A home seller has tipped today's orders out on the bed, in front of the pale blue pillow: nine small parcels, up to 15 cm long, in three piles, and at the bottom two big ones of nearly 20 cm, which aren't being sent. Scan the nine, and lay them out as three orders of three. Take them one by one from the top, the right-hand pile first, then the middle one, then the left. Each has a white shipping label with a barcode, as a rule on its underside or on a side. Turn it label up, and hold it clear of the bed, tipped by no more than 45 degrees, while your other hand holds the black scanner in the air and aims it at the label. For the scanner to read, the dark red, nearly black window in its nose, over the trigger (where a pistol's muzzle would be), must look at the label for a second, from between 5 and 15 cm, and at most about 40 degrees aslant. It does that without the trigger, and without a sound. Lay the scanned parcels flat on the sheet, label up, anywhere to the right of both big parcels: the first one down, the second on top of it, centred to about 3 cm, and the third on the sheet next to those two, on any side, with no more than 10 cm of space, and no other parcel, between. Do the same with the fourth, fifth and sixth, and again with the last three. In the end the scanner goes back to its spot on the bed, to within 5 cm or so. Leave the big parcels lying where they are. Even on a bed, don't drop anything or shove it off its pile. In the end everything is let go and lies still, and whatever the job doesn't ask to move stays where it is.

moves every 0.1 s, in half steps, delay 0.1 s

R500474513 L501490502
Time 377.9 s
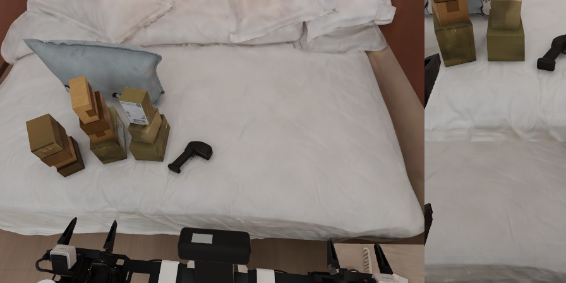C559 R585663275510505599599501490101 L419663288509506599600502491101

R501448527496500501500 L499480504
R502432535494500502500 L500474506
R503458528492500501500 L501476504
R502466537492500501500 L501476504504500501500
R499458547492498501500 L500474506
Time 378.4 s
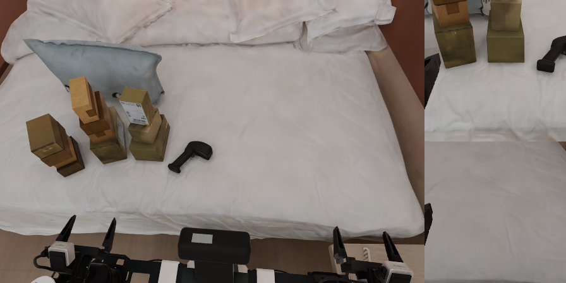C559 R585652280510506599599501490101 L420661290509507599600502491101

R504448556492500501500 L500470506
R504468543492500503500 L499476504
R498476549492496503500 L499476504506498498500
R493474560492494501500 L498474507
R488464570492492501500 L494470508
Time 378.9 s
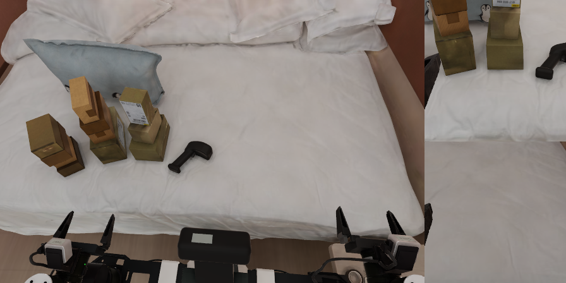C559 R586642290509508599600501491101 L420656291509506599600502491101

R484482552492492503500 L498478505
R483488555492492501500 L499476504504498501500
R475488564494488500500 L496474508504496501500
R471482576494486502500 L491470510504492501500
R477494557494490500500 L496478506
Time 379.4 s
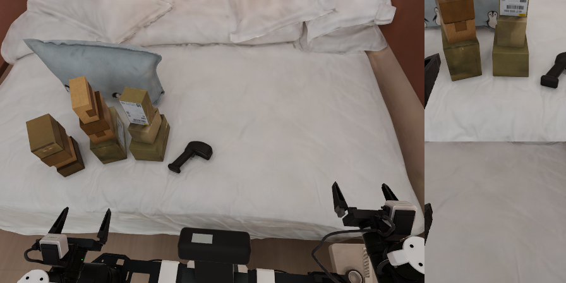C559 R583635302504511599600501496101 L418653293506505600600502494101

R475500555494490500500 L496478506504496499500
R465500563494486500500 L496476508504496499500
R460498573494486500500 L489472510504492501500
R468506555494490500500 L494478506
R463512553494488500500 L496478508502498499500
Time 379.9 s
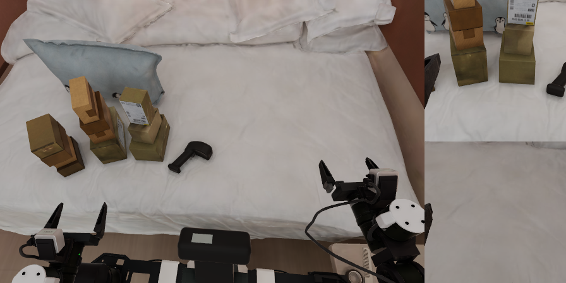C559 R576632317494514599600501506101 L417648295501504600600502498101

R456512557496486499500 L493476509504494499500
R449510566496484499500 L493472511504494501500
R462516549494490500500 L492480507504494501500
R457520547494490500500 L492478507504496499500
R447520550496486499500 L493476509502494499500
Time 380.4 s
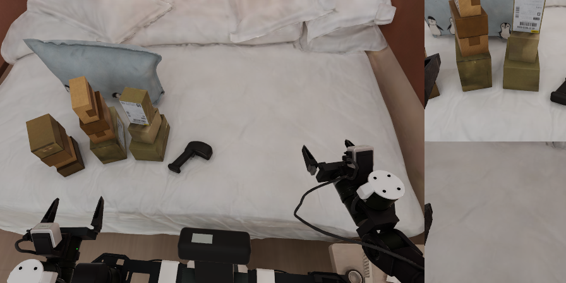C559 R568634328485516598599500515101 L415644297497503600600502503101

R439520557496484499500 L498472511503498501500
R456522543496490499500 L487478506504492501500
R452526540496490499500 L494480506504496499500
R442530541496488499500 L493478509504496499500
R432530547496486499500 L489474512504492501500
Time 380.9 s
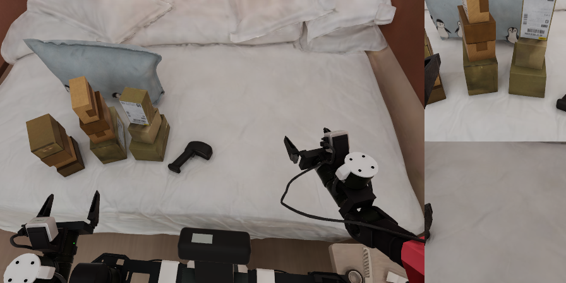C559 R558636338476517596597500524101 L413641299493502600600502507101

R450528534496490499500 L494480508
R450532532496490499500 L494480508502496499500
R442534533496488499500 L491478510504494499500
R430538537496486499500 L489474512504492501500
R448534527496490499500 L493482509504494501500
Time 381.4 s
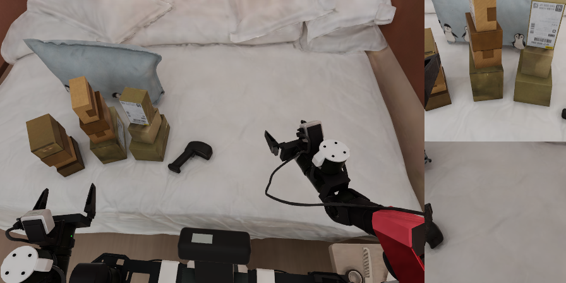C559 R546641347469518593595500532101 L412637302489501599599502511101

R446538523496490499500 L495480510504496499500
R439540525497488499500 L496478512502496499500
R427544527497486499500 L492474513503494501500
R445542519496490499500 L497480510
R444544515496490499500 L495482510504496501500
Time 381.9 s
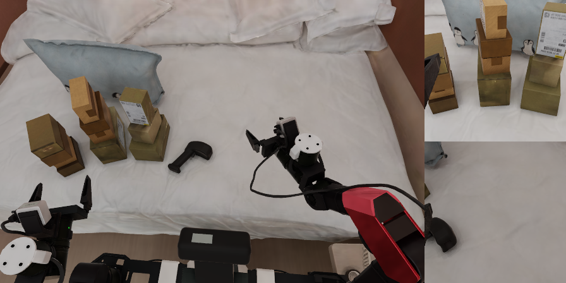C559 R534648353461520590592500540101 L409634305483500599599502517101

R438546517497488499500 L494478513
R428550519497486499500 L493476515504496501500
R447544512495492498500 L486480509504492499500
R448546508496492499500 L499482511502498499500
R441548508497490499500 L496478512
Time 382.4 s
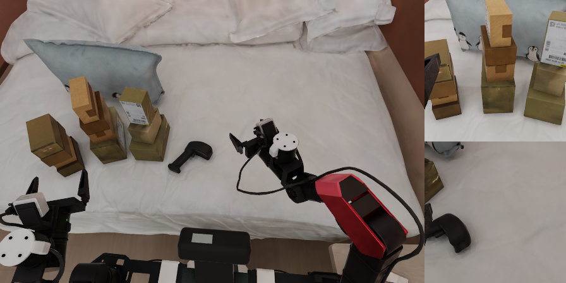C559 R522657357455521587589500546101 L408630308480499598598502520101

R431556509497488499500 L500478517504498499500
R449550505496492499500 L493482511504494501500
R450552502496492499500 L504490505
R446556502497490499500 L500492500
R435560501497488499500 L500492500
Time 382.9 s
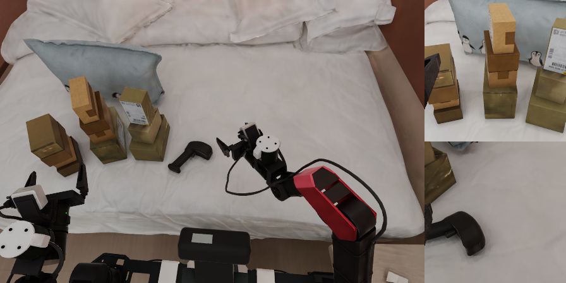C559 R511666359449522583585500552101 L407628310479499598598502521101

R451554498495492498500 L497494499
R453556497495492498500 L499494498
R448560497497492499500 L499494498
R441566495497490499500 L500496500
R455560492497492497500
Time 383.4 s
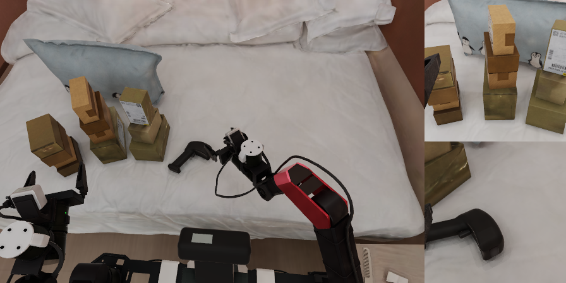C559 R500676360444523580582500557101 L407628310478498598598502522101

R459560491497494499500
R456564490497494499500
R449570488497492499500
R463562490495494498500
R469556490496494499500
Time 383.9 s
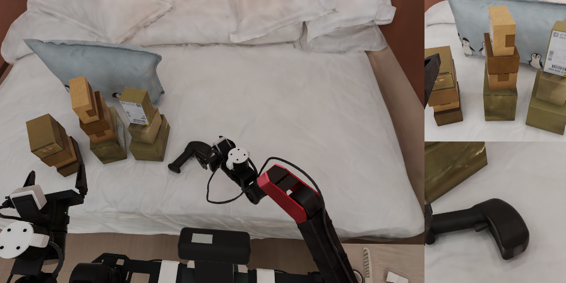C559 R491689359440525576579499562101 L407627310478498598598502522101

R473546490
R473540490500496500500
R477538489
R482532491497496499500
R485524493
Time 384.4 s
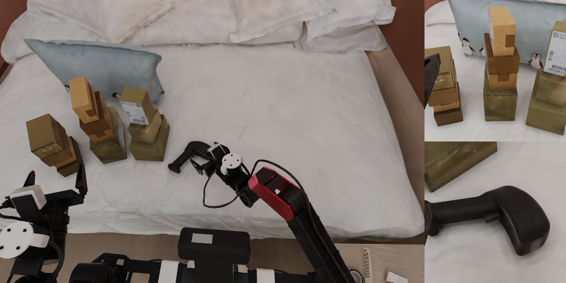C559 R487698358439526575577500563101 L407627310478497598598502522101

R485518493
R484516491
R482516491
R485516493500496500500
R487512494
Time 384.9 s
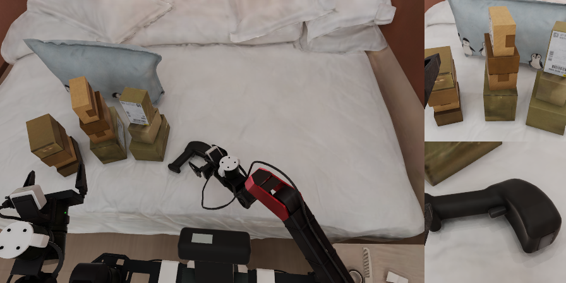C559 R485702358438526574577499564101 L407627310478497598598502522101

R492506494
R492502494
R492498494
R492498494
R494498494
R494498496
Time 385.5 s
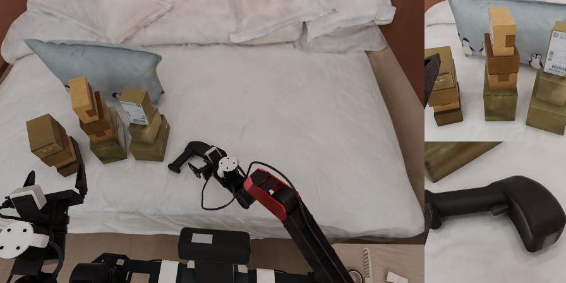C559 R485703358438527574576499565101 L407627310478497598598502522101

hold
hold
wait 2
R511502477494506496500 L518520515494508500500
R522502454489510493500 L535540528489516499500
R525496436487510492500 L549558538483520500500
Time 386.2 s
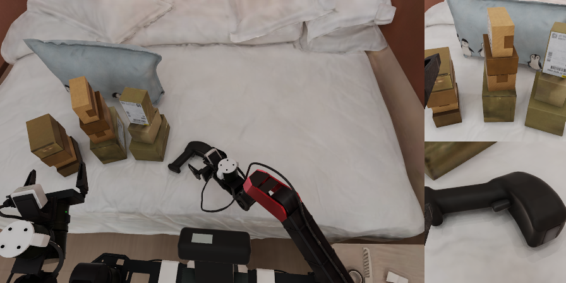C559 R485704356439528574577499564101 L407627311479497598598502521101

R517486456492506496500 L534544526487512500500
R515484463494504496500 L537542527489516499500
R521490463492508494500 L541546532487518500500
R522492454489510493500 L545560537484518501500
R514490466494506496500 L534544526487514500500
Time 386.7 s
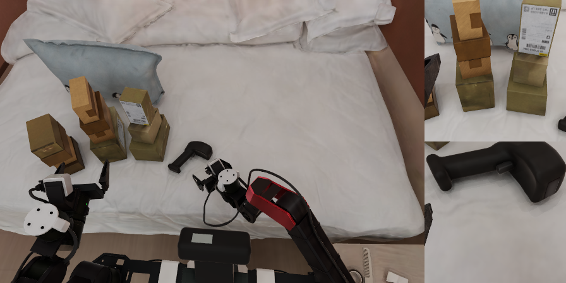C559 R491705344447539575582500557101 L418639319493508599600504506101

R510488473497502497500 L534544524487514500500
R512492479497504497500 L540546531489516498500
R513494476495506498500 L547558537485518499500
R508494480 L532546525487512500500
R505496490 L532542525487512500500
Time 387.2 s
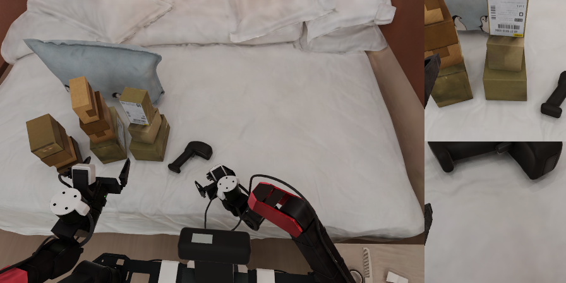C559 R493704338452544576584500554101 L427649327506517598600504493101

R504496499 L541546528487516500500
L548558534484518501500
L533544522487512500500
L531542523490510501500
L540544529490514501500
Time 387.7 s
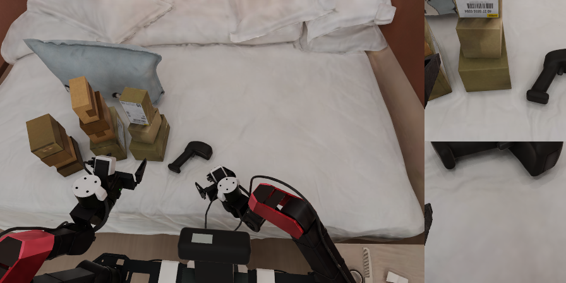C559 R493704337452544576584500554101 L435659334516526595598504482101

L548562534484516503500
L534544524488510502500
L534536526491512503500
L542538530491514503500
L548552536487514505500
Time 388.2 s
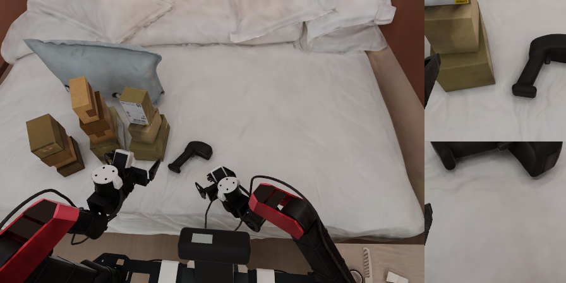C559 R493703337452544576584500554101 L444669340525535590596504472101

L536538524491510503500
L534536524492510503500
L542540530491512503500
L548552536487514505500
L534538524491510503500
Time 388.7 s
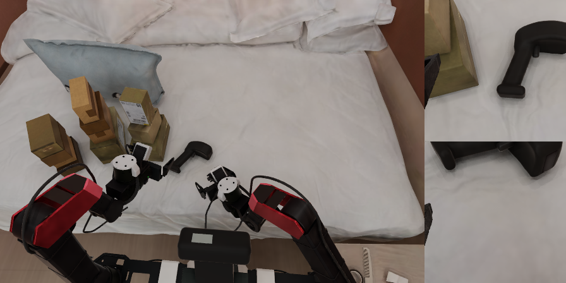C559 R493703337452544576584500554101 L453680347532543584593504462101

L534536524492510503500
L541544528491512503500
L547552532487514505500
L535540522489510504500
L528528520492508503500
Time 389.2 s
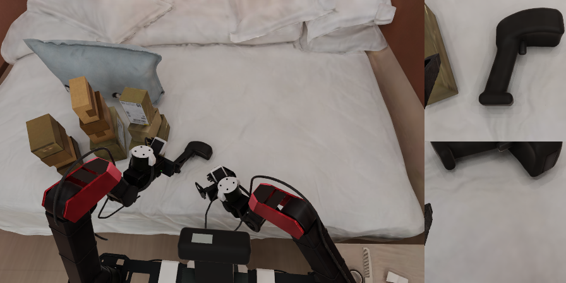C559 R493703337452544576584500554101 L461689353538551577589503454101

L527526518494508502500
L526526519494506502500
L522526514494506502500
L518518511496506501500
L515514507496504501500
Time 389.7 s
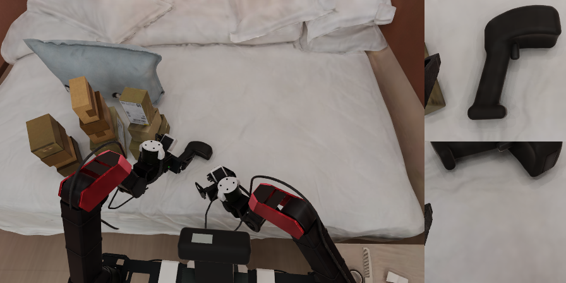C559 R493703337452544576584500554101 L467695358541555573586503449101

L515514506496504501500
L515512506496504501500
L513514506496504501500
L513512506496504501500
L510510503
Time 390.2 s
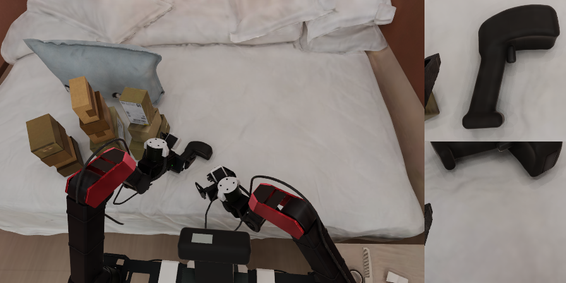C559 R493703337452544576584500554101 L470698360542557571585503447101

L506504500
L504502499
L503502497
L504502499
hold
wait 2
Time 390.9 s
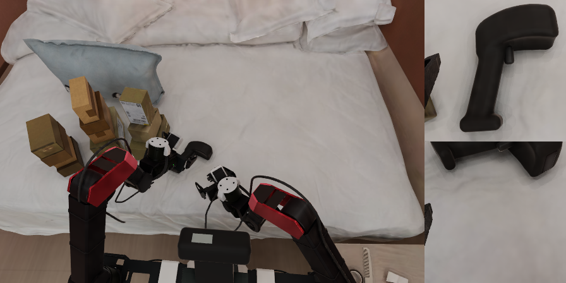C559 R493703337452544576584500554101 L471699360542558570584503447101

hold
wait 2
L494514502488504508473
L489528506474508517473
L487528513471508521484
L485524518473506520500
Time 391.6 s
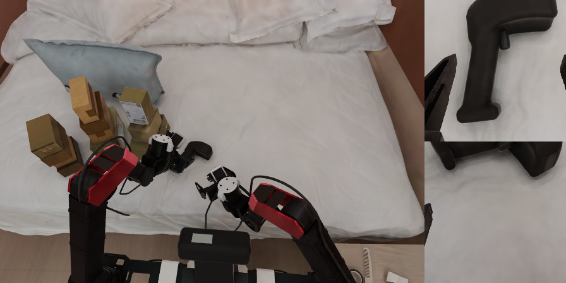C559 R493703337452544576584500554101 L471703359541569560581503442075

L484526516471508521500
L484528516471508521500
L485528518471506521500
L487528517471506521500
L489530517474506517500
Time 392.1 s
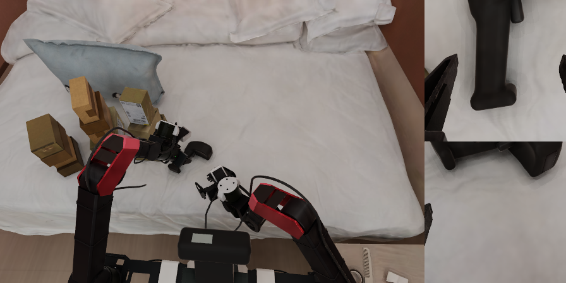C559 R493703337452544576584500554101 L468711361530589535576501435074

L488534519476506517500
L494546519485504512500
L503558520494500506500
L505554513
L504546511
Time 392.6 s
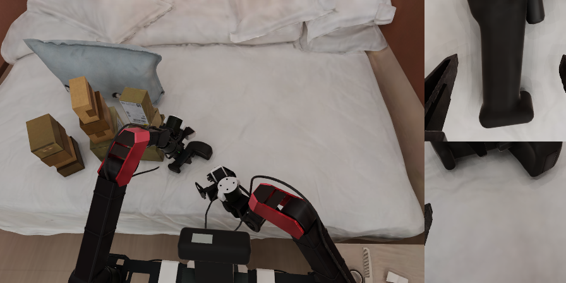C559 R493703337452544576584500554101 L467722364522595521573498432074

L504526511502500499488
L501512510502500499488
L501502508502498499460
L498500507503498501460
L499500503502500499460
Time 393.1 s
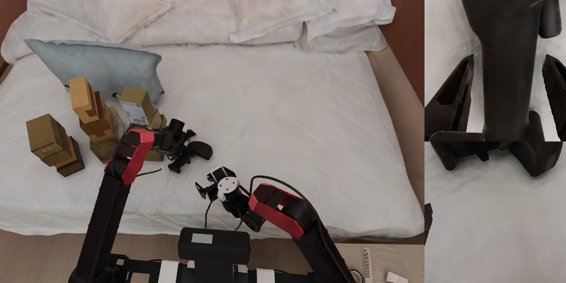C559 R493703337452544576584500554101 L467727365521596520573498432047

L499500503502500499460
L498498505502498499460
L497498503502498499460
L499482503
L498466501
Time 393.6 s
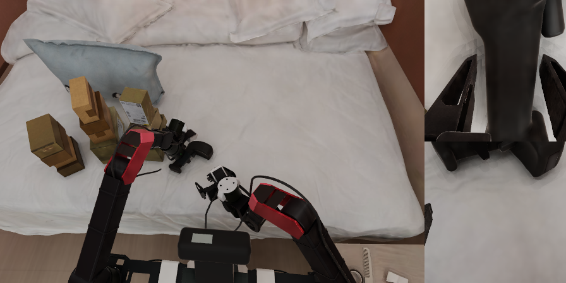C559 R493703337452544576584500554101 L467727366521595521573499432045

L498452501
L500442506
L503458508
L502478506
L501492504
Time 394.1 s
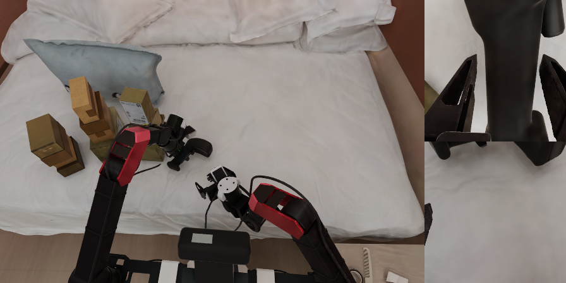C559 R493703337452544576584500554101 L467720365521596520573498432045

L499494503
L499494504
L501494504
L501496504
L501496502
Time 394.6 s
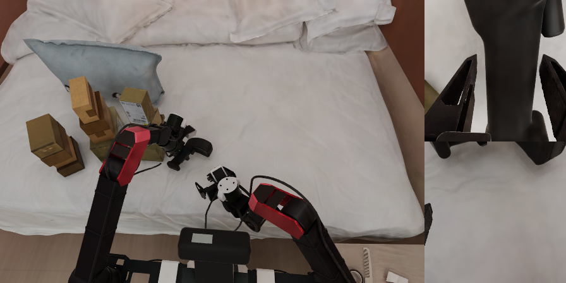C559 R493703337452544576584500554101 L467719365521596520573498432045

hold
hold
hold
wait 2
L502502495501484502490
L507502489501468502490
